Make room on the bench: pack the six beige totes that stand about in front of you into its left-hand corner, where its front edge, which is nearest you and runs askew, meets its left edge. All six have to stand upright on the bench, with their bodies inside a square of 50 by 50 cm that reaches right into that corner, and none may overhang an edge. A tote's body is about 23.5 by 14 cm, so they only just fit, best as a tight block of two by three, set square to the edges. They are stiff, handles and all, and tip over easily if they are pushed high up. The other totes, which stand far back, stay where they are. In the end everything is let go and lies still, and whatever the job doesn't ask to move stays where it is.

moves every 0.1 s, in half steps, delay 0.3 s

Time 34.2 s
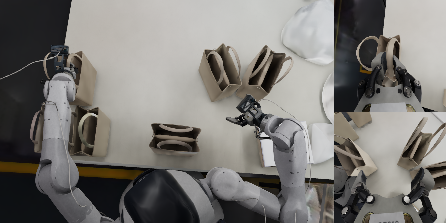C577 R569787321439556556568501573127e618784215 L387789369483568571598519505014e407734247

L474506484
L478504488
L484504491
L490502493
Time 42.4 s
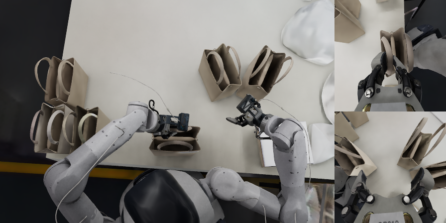C577 R569787321439556556568501573127e618784215 L508791294559580492489499401015e418722244

L504494501
L504492501
L504494501
L503496500
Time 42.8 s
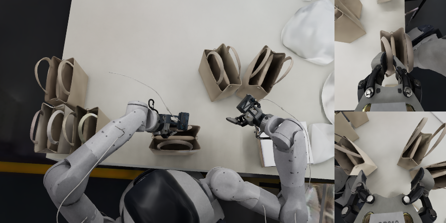C577 R569787321439556556568501573127e618784215 L508790295559580493489500401015e419720243

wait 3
L494498500500494500490
L487498502500490500490
L472502504500482500490
L464504508500474500490
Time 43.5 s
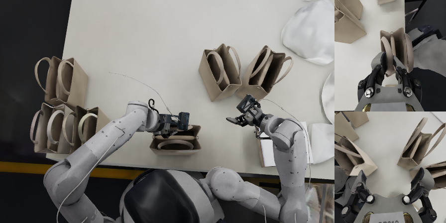C577 R569787321439556556568501573127e618784215 L509789295560580493489500401015e418720242

L452504508499468501490
L445504507499464501490
L441504509500462500490
L445502507500462500490
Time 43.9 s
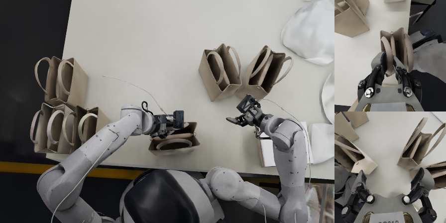C577 R569787321439556556568501573127e618784215 L504789296561579502504500400015e414718238

L448504507499462501490
L449504506500462503490
L451504504500462503490
L449502503499462501490
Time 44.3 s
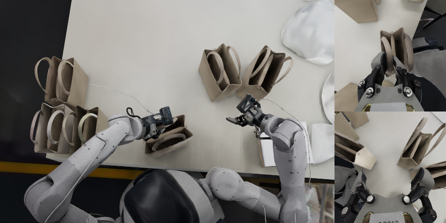C577 R569787321439556556568501573127e618784215 L494789298558579519531500405015e408714229

L448504502499462501490
L446504503500462500490
L448502502500464500490
L445502502499462501490
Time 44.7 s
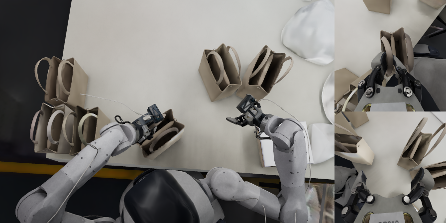C577 R569787321439556556568501573127e618784215 L484789300550579534556500417015e405712221

L443502500499462501490
L441502501500462503490
L436502499501462501490
L435502498500462500490
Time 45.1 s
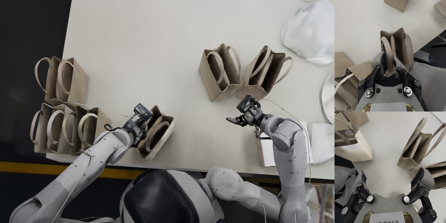C577 R569787321439556556568501573127e618784215 L474789301539579546577499436015e402710214

L429502496500464500490
L425502494500464500490
L449502494500476500490
L453508493500484500490
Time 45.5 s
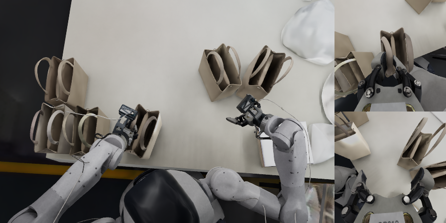C577 R569787321439556556568501573127e618784215 L461789301525580555591499459015e400709208

L444510493500482500490
L440512492499480501490
L466508493499488501490
L473506494
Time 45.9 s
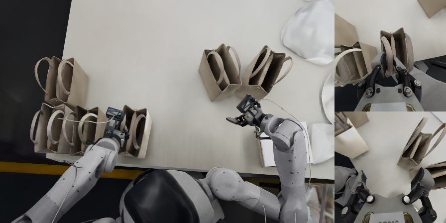C577 R569787321439556556568501573127e618784215 L450790300516579559597499475015e398710203

L471506496
L469508496
L476506494
L480506495
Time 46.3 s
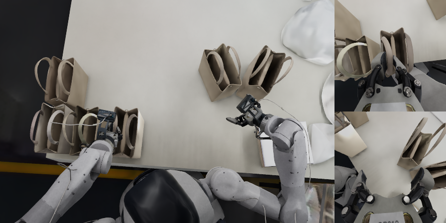C577 R569787321439556556568501573127e618784215 L443791299511580559598500482015e395712200

L489504498
L489504498
L487502496
L483502495
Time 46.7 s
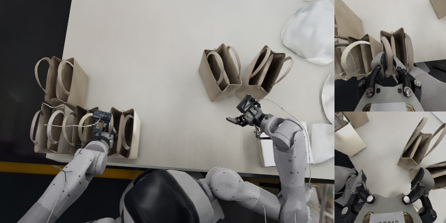C577 R569787321439556556568501573127e618784215 L439792298511580559598500482015e393713197

L484502497
L489504498
L494502497
L496502499
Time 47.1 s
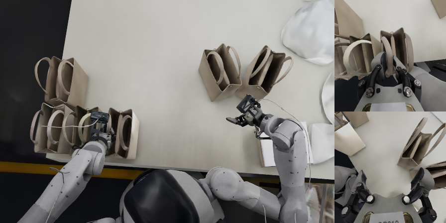C577 R569787321439556556568501573127e618784215 L437792298511580559598500482015e392714196

hold
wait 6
L500506497
L500512497500500503490
L499514499
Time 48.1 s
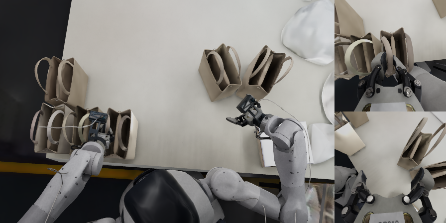C577 R569787321439556556568501573127e618784215 L435792297511580559598500483015e392714196

L500512500
L500506500500500500527
L500502500500500500527
L500502500500500500522
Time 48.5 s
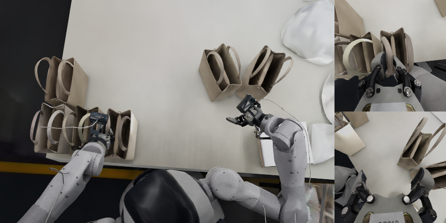C577 R569787321439556556568501573127e618784215 L435794297510580559598501482015e392714196

L500502500500500500505
hold
hold
hold
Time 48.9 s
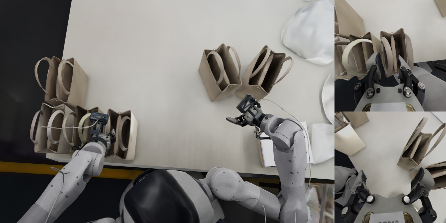C577 R569787321439556556568501573127e618784215 L435794297510580560598501482041e392714196

L500474500
L500446500
L502416504
L502406504
L502438504
L500474506
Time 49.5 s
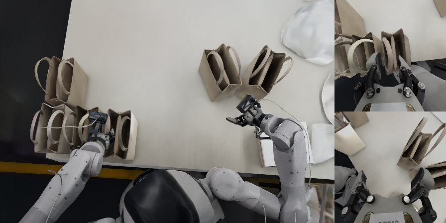C577 R569787321439556556568501573127e618784215 L435788297510580558598501483041e393713194

hold
hold
hold
hold
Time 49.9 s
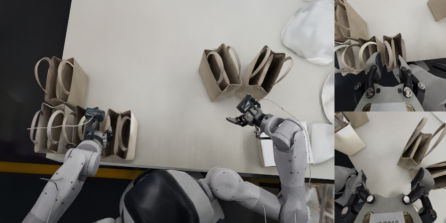C577 R569787321439556556568501573127e618784215 L435779297510580560598501482041e394712190

L489494498501498501500e498502490
L456484493506492503500e492508466
L416474486511486502500e484522437
L390470477514482502500e478536416
L386474465517482499500e474552409
L399482460517486496500e471564412
L420494463514490494500e472572427
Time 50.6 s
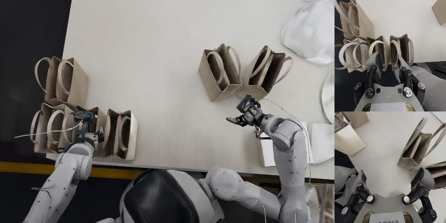C577 R569787321439556556568501573127e618784215 L424775296504576564599504489041e392716182

L446504470509494492500e474570448
L470510479508498494500e478558464
L487508488504500496500e488538481
L497504495e494516492
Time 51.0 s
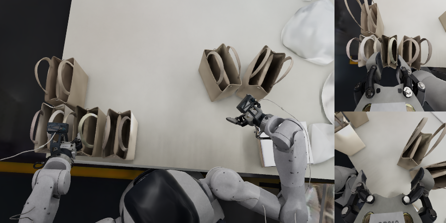C577 R569787321439556556568501573127e618784215 L405771289500569572600503498041e387727167

hold
hold
hold
hold
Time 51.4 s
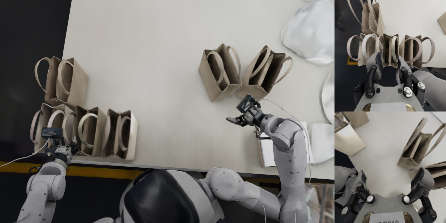C577 R569787321439556556568501573127e618784215 L402773287501567574600500498041e384734163

R501500501e500496500
R509496505497502500500e503488503
R521492513496506499500e505476507
R531488520494508497500e506462508
R535482523491510498500e506450514
R539478532489512498500e508440521
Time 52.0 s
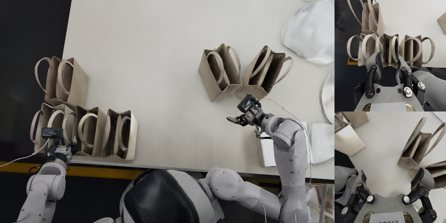C577 R570787322440557556569502572127e618782215 L402773287501567574600500498041e384734163

R540474539489512498500e507434528
R542468546490514496500e505430534
R540464552489514498500e501428541
R532462558490512499500e499426550
